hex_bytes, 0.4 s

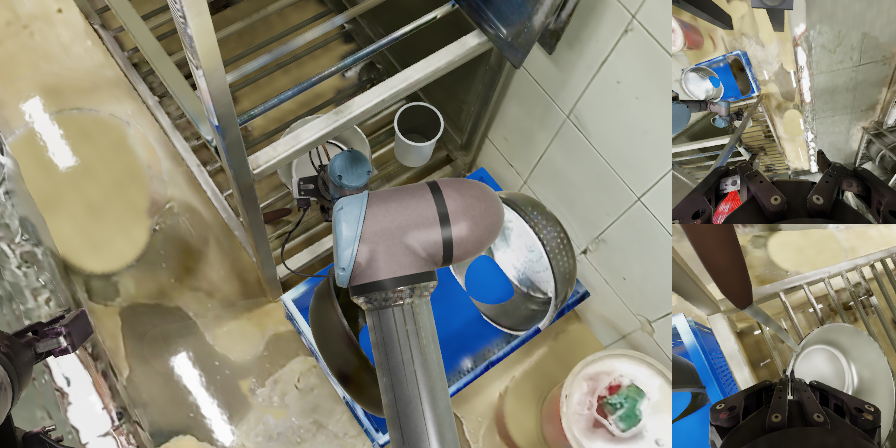R -32 1445 618, -19 96 21, -11 -23 97, 4. L -318 698 152, -16 87 47, -95 0 -33, 87. Camera 1682, 0 93 36, 100 0 0

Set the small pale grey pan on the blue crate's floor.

825831734800800800FFA800800800800800800010
